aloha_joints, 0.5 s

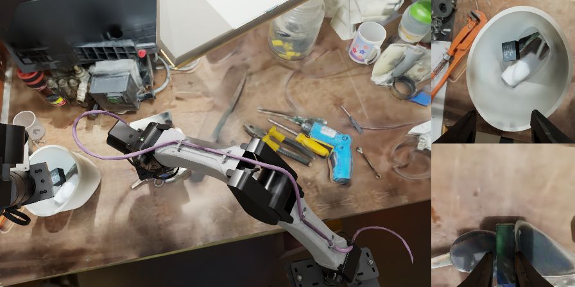R joints 51 137 113 -55 10 38, 344 65 39, 26 4 -96, 20 -98 1, 17. L joints -12 71 73 -70 -15 -15, 269 298 235, 42 18 -89, 13 -98 -14, 43. Camera -18 -19 857, 44 -9 -90, -20 -98 0
[-0.214, 1.232, 1.270, -1.214, -0.265, -0.259, 0.48, 0.890, 2.385, 1.976, -0.961, 0.177, 0.661, 0.19]

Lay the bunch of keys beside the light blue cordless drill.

[-0.214, 1.232, 1.269, -1.214, -0.265, -0.259, 0.48, 0.871, 2.303, 2.151, -1.203, 0.169, 0.644, 0.00]
